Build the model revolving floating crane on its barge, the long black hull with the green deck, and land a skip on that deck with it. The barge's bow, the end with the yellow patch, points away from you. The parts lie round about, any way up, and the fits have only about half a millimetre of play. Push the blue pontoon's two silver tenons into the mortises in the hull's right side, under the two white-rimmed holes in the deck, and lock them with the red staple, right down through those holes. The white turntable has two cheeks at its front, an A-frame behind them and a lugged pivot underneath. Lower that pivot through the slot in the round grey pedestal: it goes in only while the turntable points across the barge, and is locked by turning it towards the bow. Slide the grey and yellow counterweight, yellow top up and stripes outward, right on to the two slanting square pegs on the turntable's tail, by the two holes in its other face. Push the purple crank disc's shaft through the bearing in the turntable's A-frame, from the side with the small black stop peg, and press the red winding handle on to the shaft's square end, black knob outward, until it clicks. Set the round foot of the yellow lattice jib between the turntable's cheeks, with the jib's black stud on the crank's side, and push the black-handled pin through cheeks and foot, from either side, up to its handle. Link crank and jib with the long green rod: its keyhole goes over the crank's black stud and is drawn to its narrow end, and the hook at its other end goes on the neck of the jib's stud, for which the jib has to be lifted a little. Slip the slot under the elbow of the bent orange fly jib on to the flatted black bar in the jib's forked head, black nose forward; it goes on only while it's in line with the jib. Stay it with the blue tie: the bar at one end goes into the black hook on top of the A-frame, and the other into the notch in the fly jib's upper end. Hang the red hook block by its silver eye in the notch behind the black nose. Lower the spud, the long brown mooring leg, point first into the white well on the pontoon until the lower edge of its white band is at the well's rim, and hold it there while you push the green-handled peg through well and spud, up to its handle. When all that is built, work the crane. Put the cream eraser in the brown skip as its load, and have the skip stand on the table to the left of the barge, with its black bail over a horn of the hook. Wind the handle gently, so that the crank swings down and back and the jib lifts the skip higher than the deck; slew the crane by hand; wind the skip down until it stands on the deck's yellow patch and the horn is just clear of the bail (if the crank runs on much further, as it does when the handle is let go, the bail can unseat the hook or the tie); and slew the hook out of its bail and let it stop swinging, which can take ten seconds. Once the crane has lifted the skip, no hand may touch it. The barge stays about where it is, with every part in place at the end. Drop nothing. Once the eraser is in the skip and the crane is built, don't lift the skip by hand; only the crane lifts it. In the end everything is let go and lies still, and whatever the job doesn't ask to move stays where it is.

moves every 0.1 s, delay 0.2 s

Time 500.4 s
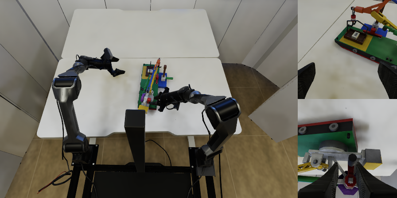C560 R514718368441577524472508405025 L462707425578552535541500409099

R553514489515483474500
R557514494518483471500
R558510501521483471506
R558506505523483471506
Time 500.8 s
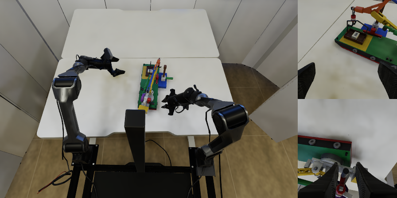C560 R528720364455586524492523403025 L462707425578552535541500409099

R554499509525483473514
R550494512526482474511
R543486514528482476516
R538481516530481477511
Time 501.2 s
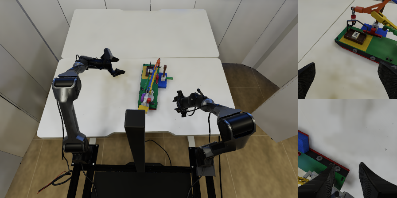C560 R546721365476589539520544412038 L462707425578552535541500409099

R529474516532481479516
R522469516533481481511
R512463514534480483516
R505459512534480485511
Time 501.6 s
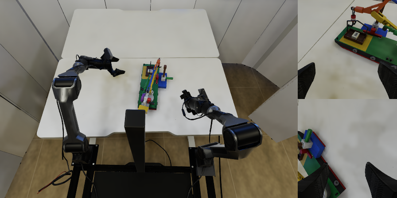C560 R557715370487578562548559436059 L462707425578552535541500409099

R496456508534478487516
R489455504533477488511
R482458498531475487515
R478461494529474486511
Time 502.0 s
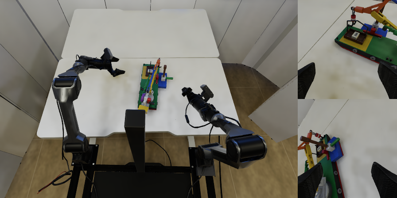C560 R560702375482554582570566472080 L462707425578552535541500409099

R474468490526472482512
R472475487524471480508
R471486483521471477500
R471493480519471476500
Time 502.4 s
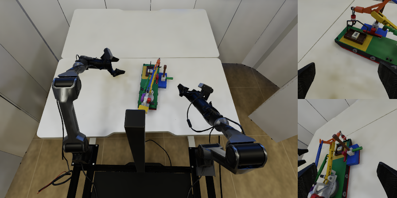C560 R554690376465533588582556512097 L462707425578552535541500409099

R473501476517470475500
R475507474515470475500
R477511473512473478500
R480514473509475480500
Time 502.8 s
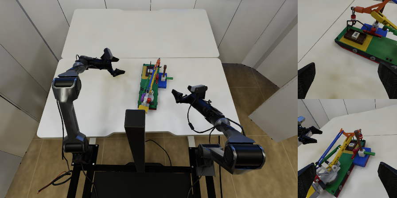C560 R546688371447528580584527547099 L462707425578552535541500409099

R485513476507480485500
R488512477505483489500
R492508484503489494500
R494505489501494498500
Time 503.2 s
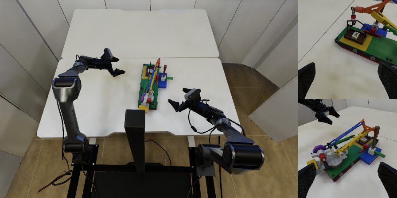C560 R540691364434535567572503570099 L462707425578552535541500409099

R496504492500497500500
R497503493
R497503493
R497503493
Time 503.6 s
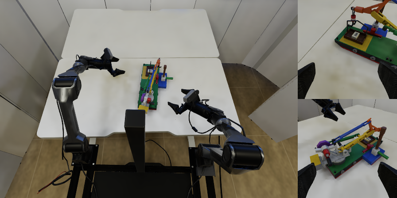C560 R539692363433536565569500572099 L462707425578552535541500409099

R497502495
R498501497
hold
hold
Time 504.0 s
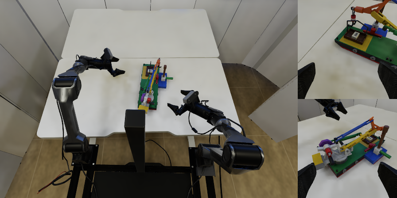C560 R538693361432536563568501573099 L462707425578552535541500409099

hold
hold
hold
hold
